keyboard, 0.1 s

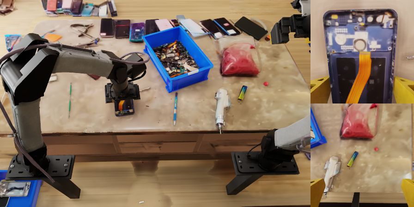R 417 429 534, -1 90 44, 100 -1 4, 94. L -124 714 519, -5 97 25, 99 1 15, 75. Camera 727, 1 82 57, 100 -1 0

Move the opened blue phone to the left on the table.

L> r1 x42
